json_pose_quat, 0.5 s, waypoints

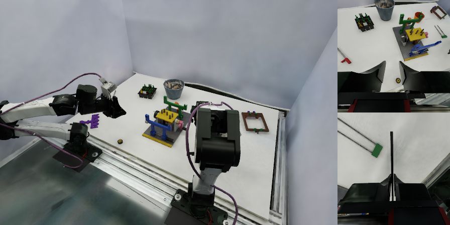R 234 -272 60, 25 -44 -86, -85 -52 2, 6. L 197 191 157, 89 -29 -35, -28 -96 8, 44. Camera -290 -340 692, 68 37 -63, 47 -88 -1
{"right": {"position": [0.234, -0.272, 0.060], "rotation": [0.134, 0.843, -0.470, 0.224], "gripper": 0.006}, "left": {"position": [0.197, 0.191, 0.157], "rotation": [0.113, 0.815, -0.094, 0.560], "gripper": 0.044}}

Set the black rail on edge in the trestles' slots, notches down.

{"right": {"position": [0.273, -0.214, 0.112], "rotation": [0.096, 0.910, -0.347, 0.206], "gripper": 0.000}, "left": {"position": [0.207, 0.203, 0.177], "rotation": [0.145, 0.804, -0.021, 0.576]}}
